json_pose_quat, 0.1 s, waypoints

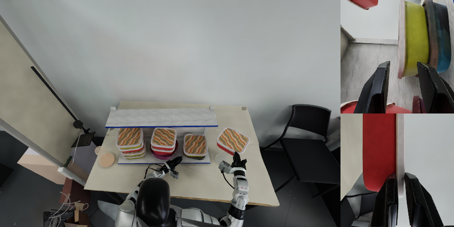R 290 -388 268, 98 -14 -11, 11 -1 99, 9. L 337 -106 98, 56 -82 5, 2 -5 -100, 30. Camera -78 -62 1016, 65 3 -76, 2 -100 -1
{"right": {"position": [0.290, -0.388, 0.268], "rotation": [0.503, 0.562, 0.490, 0.438], "gripper": 0.009}, "left": {"position": [0.337, -0.106, 0.098], "rotation": [0.212, -0.205, 0.656, -0.695], "gripper": 0.030}}

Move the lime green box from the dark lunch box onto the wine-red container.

{"right": {"position": [0.289, -0.394, 0.268], "rotation": [0.501, 0.563, 0.498, 0.430], "gripper": 0.000}, "left": {"position": [0.335, -0.115, 0.098], "rotation": [0.214, -0.191, 0.659, -0.695]}}
